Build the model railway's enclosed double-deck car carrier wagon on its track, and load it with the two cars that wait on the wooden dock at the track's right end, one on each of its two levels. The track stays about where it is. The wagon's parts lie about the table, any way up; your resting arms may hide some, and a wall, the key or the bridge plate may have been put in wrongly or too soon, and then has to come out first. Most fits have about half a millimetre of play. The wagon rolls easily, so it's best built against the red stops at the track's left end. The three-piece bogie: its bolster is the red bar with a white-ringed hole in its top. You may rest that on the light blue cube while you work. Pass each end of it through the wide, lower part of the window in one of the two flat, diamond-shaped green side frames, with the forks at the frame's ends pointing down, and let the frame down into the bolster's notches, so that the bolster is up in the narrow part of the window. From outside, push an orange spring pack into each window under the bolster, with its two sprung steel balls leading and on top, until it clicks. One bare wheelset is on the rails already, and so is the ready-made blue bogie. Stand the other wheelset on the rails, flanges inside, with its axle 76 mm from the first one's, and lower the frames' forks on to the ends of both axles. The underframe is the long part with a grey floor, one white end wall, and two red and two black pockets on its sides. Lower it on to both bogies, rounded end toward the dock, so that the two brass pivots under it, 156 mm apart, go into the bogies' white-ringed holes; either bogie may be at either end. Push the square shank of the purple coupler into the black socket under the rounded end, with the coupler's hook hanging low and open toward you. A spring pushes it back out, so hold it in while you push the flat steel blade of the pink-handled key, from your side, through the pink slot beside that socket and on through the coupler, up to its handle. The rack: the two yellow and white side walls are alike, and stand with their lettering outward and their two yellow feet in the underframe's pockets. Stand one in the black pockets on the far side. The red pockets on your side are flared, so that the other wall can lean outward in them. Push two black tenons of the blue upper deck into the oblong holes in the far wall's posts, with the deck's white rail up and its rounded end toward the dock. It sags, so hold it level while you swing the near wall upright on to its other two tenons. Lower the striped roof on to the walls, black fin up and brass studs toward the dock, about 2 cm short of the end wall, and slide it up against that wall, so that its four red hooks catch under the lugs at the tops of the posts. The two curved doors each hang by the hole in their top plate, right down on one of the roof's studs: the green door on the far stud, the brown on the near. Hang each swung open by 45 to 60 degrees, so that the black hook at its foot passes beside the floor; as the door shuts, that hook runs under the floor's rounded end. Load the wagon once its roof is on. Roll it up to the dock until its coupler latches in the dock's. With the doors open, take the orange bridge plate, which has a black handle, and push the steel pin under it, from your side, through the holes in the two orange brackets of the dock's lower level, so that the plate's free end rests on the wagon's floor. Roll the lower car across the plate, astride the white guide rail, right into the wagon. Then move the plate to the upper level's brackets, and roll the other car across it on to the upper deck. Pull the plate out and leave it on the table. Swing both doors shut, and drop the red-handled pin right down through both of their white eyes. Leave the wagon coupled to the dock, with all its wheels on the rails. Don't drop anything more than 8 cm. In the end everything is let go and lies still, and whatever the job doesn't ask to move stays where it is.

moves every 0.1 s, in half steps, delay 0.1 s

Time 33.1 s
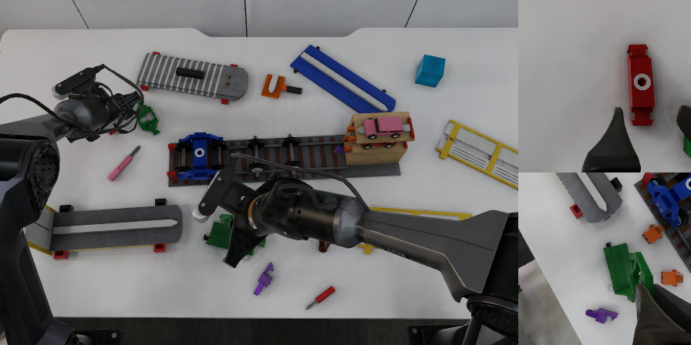C567 R492679304469594516549501587008 L415703369471587541580498560058

L495516509
L495514509
L495514509
L494514507
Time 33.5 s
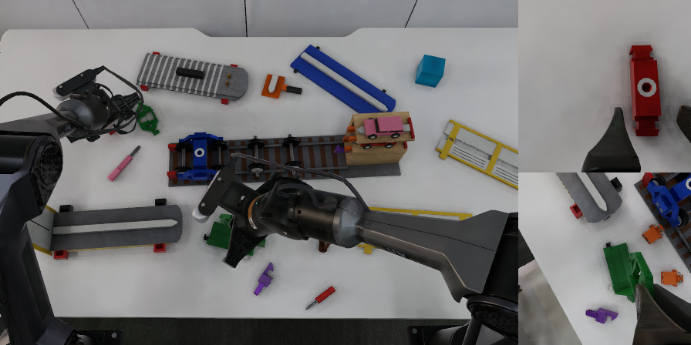C567 R492679304469594516549501587008 L413706371471587541580498560058

L496514506
L496514506
L496510506
L497506503
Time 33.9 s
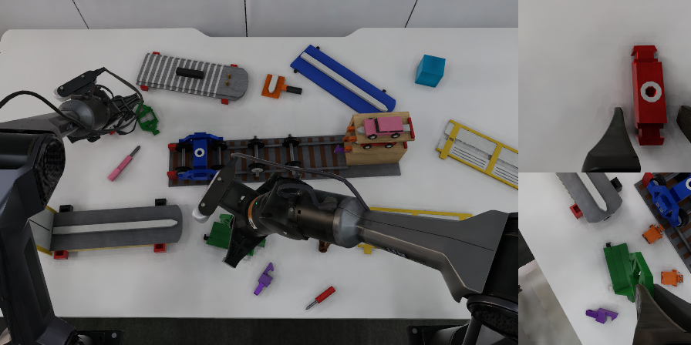C567 R492679304469594516549501587008 L413708372471587541580498560058

hold
hold
hold
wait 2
L500498500502500499460
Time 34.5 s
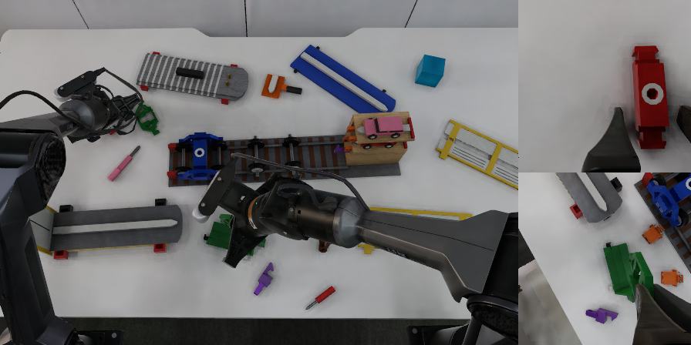C567 R492679304469594516549501587008 L412709372471587541580498560058

L500498500502500499460
L500500500502500499460
L501500497500500500475
L500500496500500500475
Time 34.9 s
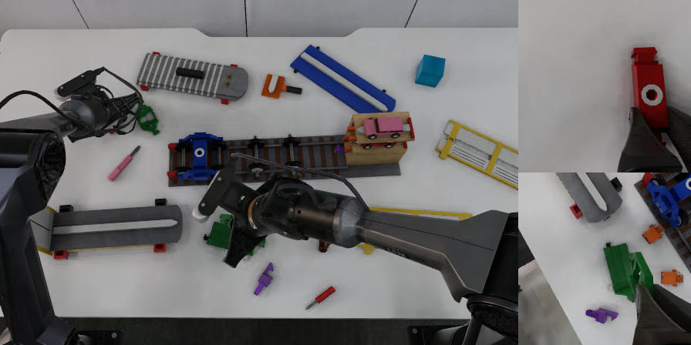C567 R492679304469594516549501587008 L412709373472586542580497560026

L500500496498500501475
L500500496
L500500496
L500500496
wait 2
R509494525504508505494 L505486498500502500490
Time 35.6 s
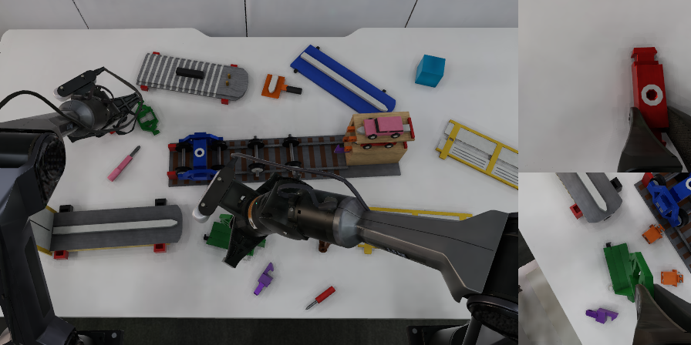C567 R492679304469594516549501587008 L412709373472586542580497560026

R520486550510514507494 L508474499
R534480588516524512494 L535454500500514500490
R545478611523528516494 L558436503500524500490
R556482633528532518493 L602424499501542502490
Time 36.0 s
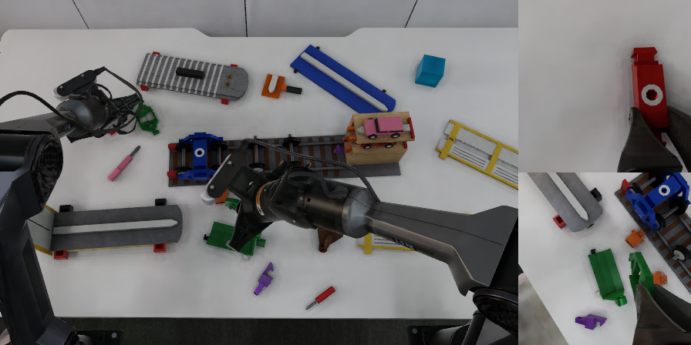C567 R495677312468592523557499582008 L414706371474587541582498557026

R563484643530530519493 L633422494501554502490
R560484651535524524494 L656424481501564502490
R554482653538518527494 L663426474501568502490
R531484650542506532494 L665426462503570501490
